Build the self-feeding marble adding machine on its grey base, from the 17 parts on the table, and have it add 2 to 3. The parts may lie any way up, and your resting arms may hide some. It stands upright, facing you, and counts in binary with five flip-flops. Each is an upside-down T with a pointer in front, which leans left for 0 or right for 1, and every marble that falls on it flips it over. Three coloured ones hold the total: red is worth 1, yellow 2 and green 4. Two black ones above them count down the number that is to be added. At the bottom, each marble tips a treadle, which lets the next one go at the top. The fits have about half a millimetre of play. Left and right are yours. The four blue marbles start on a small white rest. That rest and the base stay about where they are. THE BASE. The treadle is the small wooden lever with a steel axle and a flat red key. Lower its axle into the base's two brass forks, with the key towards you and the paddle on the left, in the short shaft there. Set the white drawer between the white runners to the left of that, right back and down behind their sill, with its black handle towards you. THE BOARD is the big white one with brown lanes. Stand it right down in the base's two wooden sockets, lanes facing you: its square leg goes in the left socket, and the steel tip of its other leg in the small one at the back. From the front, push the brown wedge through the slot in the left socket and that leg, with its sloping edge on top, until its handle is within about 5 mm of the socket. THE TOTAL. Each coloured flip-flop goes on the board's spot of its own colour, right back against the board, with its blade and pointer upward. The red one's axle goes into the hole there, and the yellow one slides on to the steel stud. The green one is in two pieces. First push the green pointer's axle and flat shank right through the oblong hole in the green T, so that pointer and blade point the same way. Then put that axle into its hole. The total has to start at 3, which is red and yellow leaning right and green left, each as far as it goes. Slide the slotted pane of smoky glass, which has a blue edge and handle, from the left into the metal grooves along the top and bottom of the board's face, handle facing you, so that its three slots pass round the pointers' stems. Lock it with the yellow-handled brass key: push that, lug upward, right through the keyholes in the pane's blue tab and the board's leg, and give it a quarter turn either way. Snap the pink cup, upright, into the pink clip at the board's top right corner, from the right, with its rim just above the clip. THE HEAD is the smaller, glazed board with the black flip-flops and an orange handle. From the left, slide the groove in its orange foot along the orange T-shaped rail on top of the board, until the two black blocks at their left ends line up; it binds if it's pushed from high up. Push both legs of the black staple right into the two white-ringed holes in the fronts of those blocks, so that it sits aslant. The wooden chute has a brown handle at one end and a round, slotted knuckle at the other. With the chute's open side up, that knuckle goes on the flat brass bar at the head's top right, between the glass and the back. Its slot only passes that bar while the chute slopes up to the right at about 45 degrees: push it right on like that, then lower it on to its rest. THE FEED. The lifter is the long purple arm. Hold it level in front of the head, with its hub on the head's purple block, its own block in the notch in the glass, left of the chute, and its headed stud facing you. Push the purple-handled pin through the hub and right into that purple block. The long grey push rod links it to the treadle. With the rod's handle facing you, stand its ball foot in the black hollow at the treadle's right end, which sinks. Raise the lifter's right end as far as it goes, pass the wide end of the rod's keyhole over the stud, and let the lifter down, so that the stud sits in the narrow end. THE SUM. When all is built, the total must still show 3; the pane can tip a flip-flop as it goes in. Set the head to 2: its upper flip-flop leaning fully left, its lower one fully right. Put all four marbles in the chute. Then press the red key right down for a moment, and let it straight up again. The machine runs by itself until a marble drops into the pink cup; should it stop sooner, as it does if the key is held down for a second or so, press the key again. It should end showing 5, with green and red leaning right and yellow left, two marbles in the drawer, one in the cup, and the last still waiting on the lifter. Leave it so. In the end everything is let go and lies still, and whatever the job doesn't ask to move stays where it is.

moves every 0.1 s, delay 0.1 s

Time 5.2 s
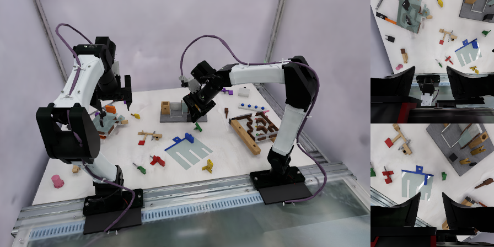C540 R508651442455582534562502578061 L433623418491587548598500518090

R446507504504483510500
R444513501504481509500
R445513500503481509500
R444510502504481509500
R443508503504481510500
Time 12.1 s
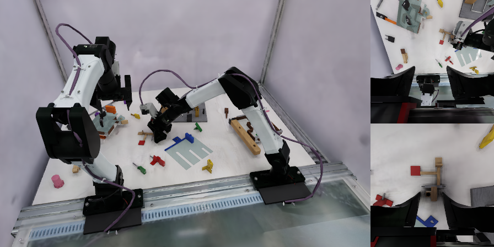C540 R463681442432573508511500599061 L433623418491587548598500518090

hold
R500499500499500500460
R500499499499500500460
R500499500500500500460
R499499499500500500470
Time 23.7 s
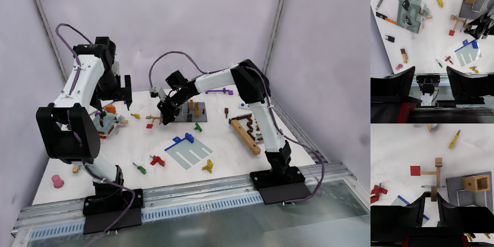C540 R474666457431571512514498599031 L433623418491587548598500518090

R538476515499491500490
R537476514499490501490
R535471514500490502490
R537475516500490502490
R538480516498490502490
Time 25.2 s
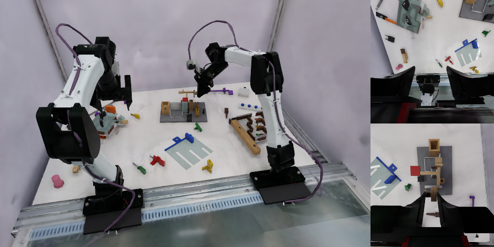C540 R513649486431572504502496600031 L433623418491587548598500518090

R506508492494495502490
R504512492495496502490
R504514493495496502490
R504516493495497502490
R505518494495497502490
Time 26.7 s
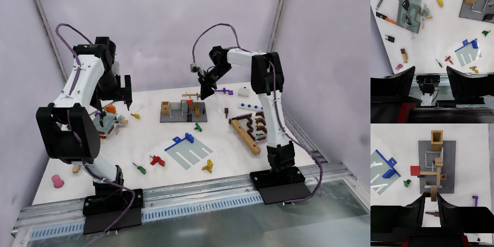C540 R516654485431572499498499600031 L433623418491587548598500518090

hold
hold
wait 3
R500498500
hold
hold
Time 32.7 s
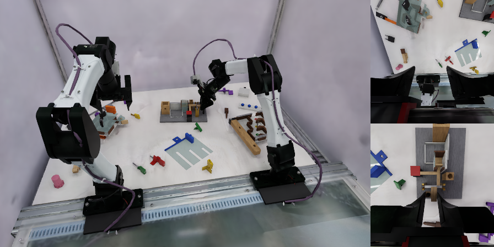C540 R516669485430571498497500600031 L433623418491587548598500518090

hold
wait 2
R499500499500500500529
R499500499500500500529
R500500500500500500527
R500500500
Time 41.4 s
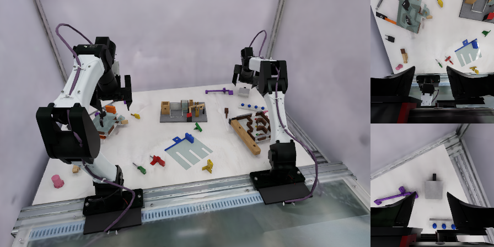C540 R583670542519571568596500473089 L433623418491587548598500518090

R505499502501503498500
R503495502
R501493502
R500494502
R499496501
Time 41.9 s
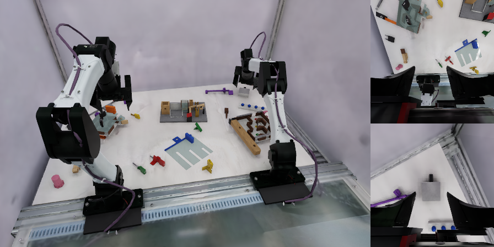C540 R585670543522570568595499470089 L433623418491587548598500518090

R499497501
R499498500
R499498500
R499498500
R499498500
R499498500
R499498500
R499498500
R499498500
R499498500
R499498500
R499498500
R500506502498499502500
R501512503495499502500
R501513503495500502500
R501523500494500501500
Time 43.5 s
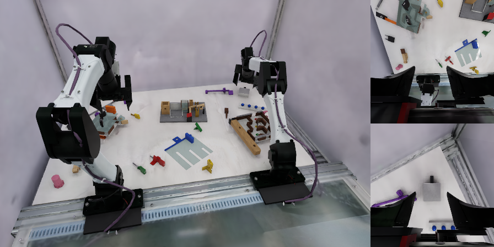C540 R585668544521569569596500471089 L433623418491587548598500518090

R500535493492500501500
R500539491492500501500
R500537492493500500500
R500536493493500500500
R500534496495500500500
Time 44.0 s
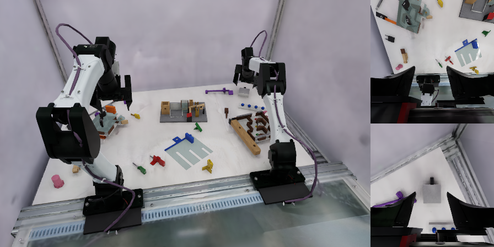C540 R585670545521570568596500471089 L433623418491587548598500518090

R500531497496500500500
R500530498496500500500
R500530497496500500500
R500528498496500500500
R500527497496500500500
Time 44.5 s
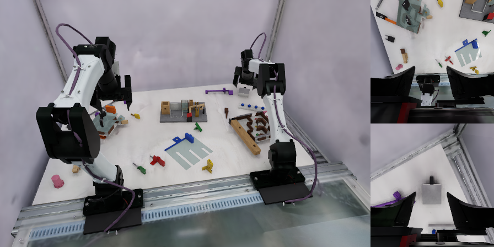C540 R585673545521571568596500471089 L433623418491587548598500518090

R500526497496500500500
R500525497496500500500
R500525497496500500500
R500525496496500500500
R500523496496500500500
R500516496497500500500
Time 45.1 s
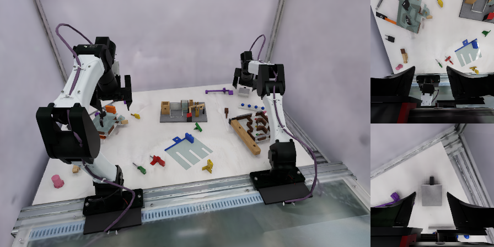C540 R585678544521572566596499471089 L433623418491587548598500518090

R500506499
R500498501
R500495502
R500495501
R500496501
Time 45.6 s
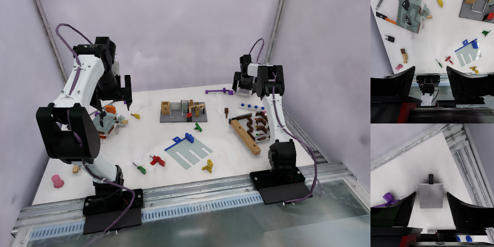C540 R585680544521573565596499471089 L433623418491587548598500518090

R500496500
R500496500
R500496500
R500496500
R500495500
R500496500
R500496501
R500495501
R500495501
R500495501
R500495501
R500495501
R500495501
R500495501
R500495501
R500496501
R500496501
R500496501
R500496501
R500496501
R500496501
R500497501
hold
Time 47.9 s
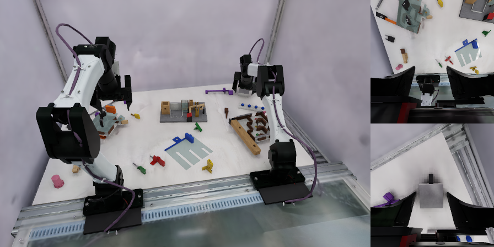C540 R585680544521573565596499471089 L433623418491587548598500518090

hold
R500499500500500500460
R500499500500500500460
R500499500500500500460
R500500500500500500460
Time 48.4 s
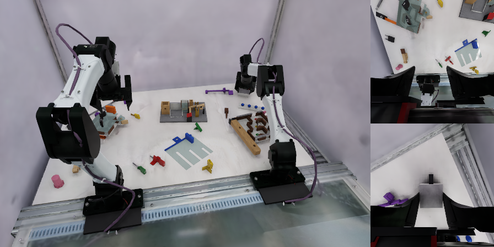C540 R585680544521573565596499471061 L433623418491587548598500518090

R500499500500500500460
R500499500500500500460
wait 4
R500487501 L506498504497498494500
R499474501502499500490 L513496508494497487500
R499462502503499500490 L521494513491496481460
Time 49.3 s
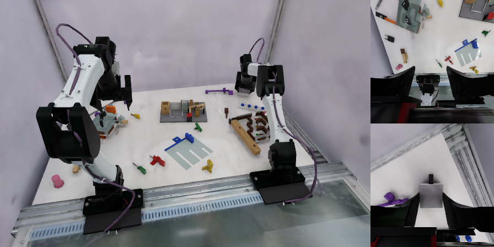C540 R585677544521573565596499471061 L434622419494588547598497519090

R498458500503499500490 L526493515489495477460
R488463494504494500490 L530493513488495475462
R479472488505490499490 L531492512488495474488
R471486478506486498490 L531492511487494474492
R467492477510483497490 L532491510487494474500
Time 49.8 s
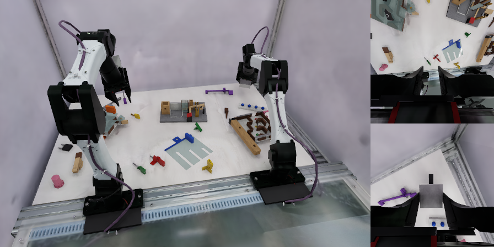C540 R584663542518569570596501473061 L441621427512592537594478525040

R460494478514480497490 L532490510487495474500
R457491481517478497490 L532490509487495474500
R467489492516483498490 L525491504490496479500
R468484494518482498490 L524490505489496479500
R467482491519482498490 L525489506489495478500
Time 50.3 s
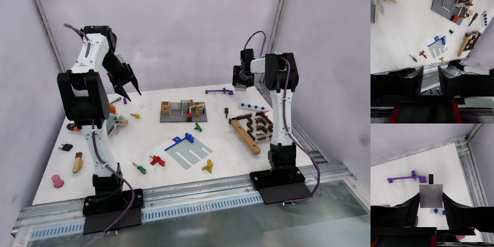C540 R572659529504559580600502494061 L450619433535590526584458535040

R472491488515484497490 L521489506491496481500
R466489485515483497490 L523490507490496480500
R463485486517481497490 L525489507489496479500
R469491486514484497490 L522487506491496481500
R467489483515483497490 L524488507490496480500
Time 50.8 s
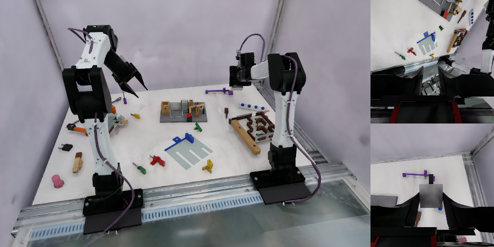C540 R563654520490547588599500512061 L456617439551584520573446543040

R466485483517482497490 L527487507489496478500
R471491484514484498490 L524487506491497481500
R467489481515483498490 L527487511491498479500
R465486480516481498490 L529485514493498478500
R470491481513484497490 L526485513495499481500
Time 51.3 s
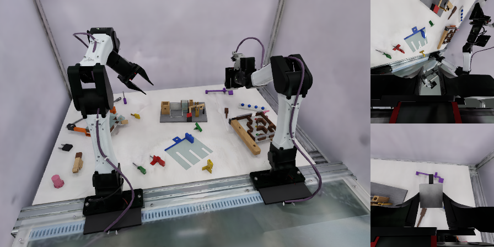C540 R556649513477534591596496526061 L462616443563576516561439550040

R466489478514482497490 L528485513493498479500
R464486478516482497490 L528483513492498478500
R470493480514484497490 L524484511493498480500
R467492477514483497490 L525487511490498479500
R466489475516482497490 L526489511488497477500
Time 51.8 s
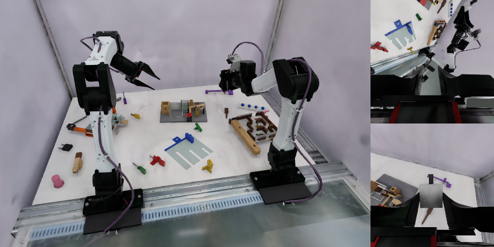C540 R545642504460520589590489543061 L469615449576563513546433558040

R471493478513485497490 L523490508489498480500
R467490475515483497490 L522489508489498479500
R466488474516482497490 L521486508490498479500
R472494476513484497490 L518486506491499482500
R469492473514483497490 L516485504492499483500
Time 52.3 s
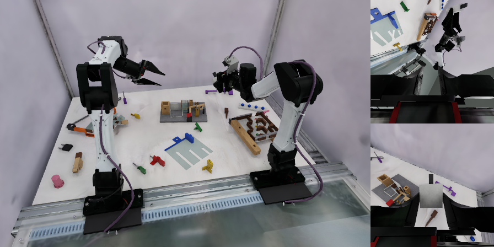C540 R536637494444508583580480556061 L475612453586550512531431566040

R467490472515482497490 L514485503493500484500
R472494475513485497490 L511486501494500487500
R469493472514483497490 L509489499495501489500
R468492470515483497490 L507492498496502492500
R473497474512485497490 L506494497496502493500
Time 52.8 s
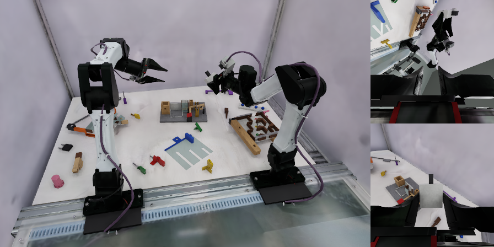C540 R528631487432497574571471564061 L477610455590543512524431568040

R470495471513484497490 L506495497497502494500
R469494470515483497490 L506495496497502494500
R474498474512486497490 L505495496497502495500
R471497470513484497490 L503498497497501496500
R471496468514483497490 L501500499498500498500
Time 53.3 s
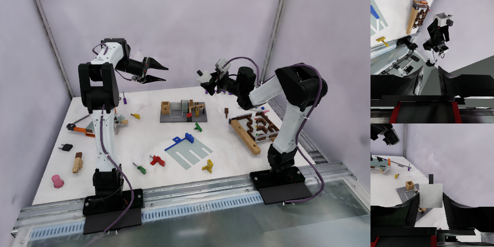C540 R519626478420488559559460570061 L478608454592539510522431569040

R475499473512486497490
R477497475511487497490
R479496480511489497490
R479493481511489498490
R477490481512488499490
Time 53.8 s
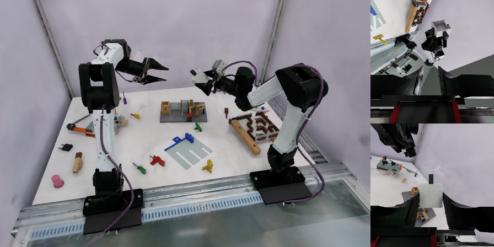C540 R512620470412482545547450572061 L478608454592537509521432570040

R471490477514486498490
R469490475515485498490
R471495477513486497490
R474502480510488497490
R477508485508490496490
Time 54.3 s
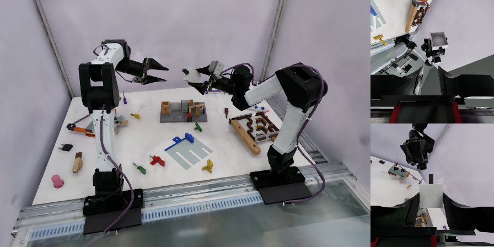C540 R504614461407476527536438570061 L478609454592537509520432570040

R478511487506491496490
R479514490505491496490
R481517493503493496490
R484520497501495496490
R486520497500495496490
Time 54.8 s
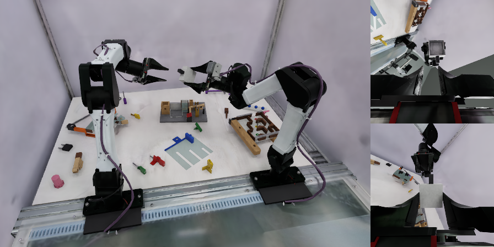C540 R499611456404475515528432567061 L478609454592537509520432570040

R486519496500495496490
R486518496500495496490
R486518495500496496490
R488520498499497496490
R489521500498498496490
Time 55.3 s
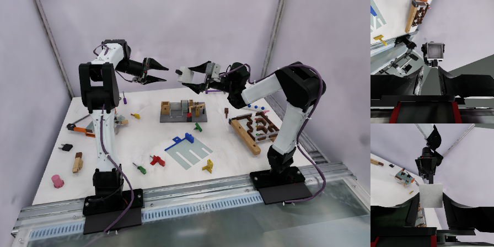C540 R497610453404475510525429566061 L478609454592537509520432570040

R491521502497499496490
R491521502497499496490
R491521502497499496490
R491521503497499496490
R492520503497499496490
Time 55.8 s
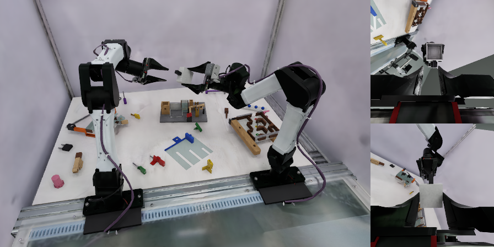C540 R496611453403476509524429566061 L478609454592537509521432570040

R495517503497499497490
R498509502
hold
hold
hold
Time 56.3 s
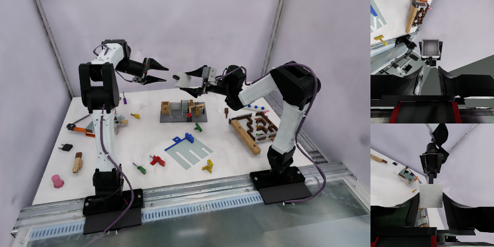C540 R495615453403479509521430568061 L478609454592538509521432570040

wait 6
L503500498
L505501497500499500500
L505500498
L508499498
L510499499502499501500
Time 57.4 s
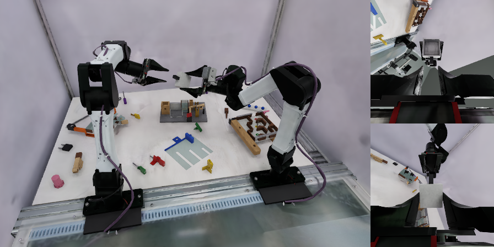C540 R495615453403479508521430568061 L479609453592538510520432571040

L509501499
L506501500
L503499503
L502501503
L502502503
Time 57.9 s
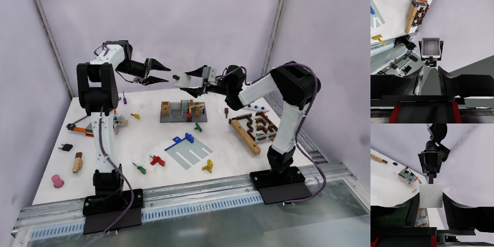C540 R495615453403479508521430568061 L481608452592538511520432570040

L502501502
L502502502
L502501501
L502501501
hold
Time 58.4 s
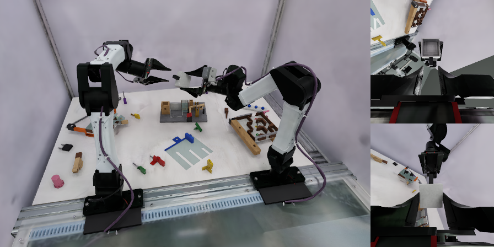C540 R495615453403479508521429568061 L481608453592538512520431570040

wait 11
L502502501
L504502500
L507503500
L508504499
L506504499
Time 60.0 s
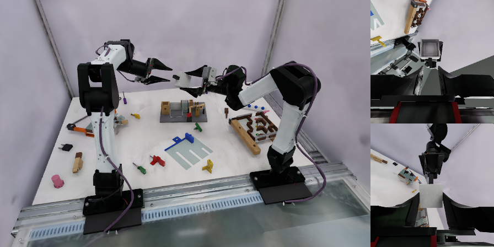C540 R495615453403479508521429568061 L483609453592538511520431570040

L502502498
hold
L499500498
L499500497
L499500497
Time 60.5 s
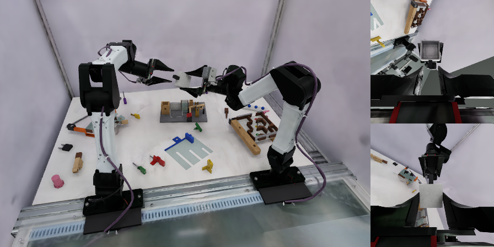C540 R495615453403479508521429568061 L484610453592539511520432570040

L499499497
L499496498
L500495498
L500495498
L500496499
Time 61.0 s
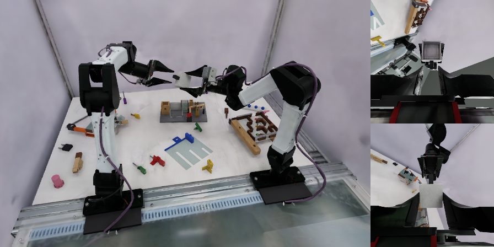C540 R495615453403479508521429568061 L484610453592539511520432571040

hold
hold
L500502501
hold
L500502501
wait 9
L504502500
L507503500
L508503500
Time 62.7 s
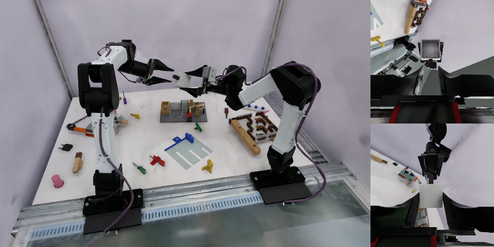C540 R495615453403479508521429568061 L484609453592538512520432570040

L510502499
L510499498
L508498498
L508497498
L507494497
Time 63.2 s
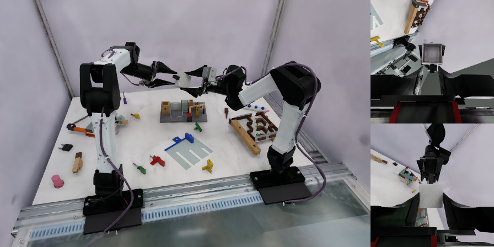C540 R495615453403479508521429568061 L487612453592539511520433572040

L506494497
L504493496
L502491496503500500500
L502491495
L502492495
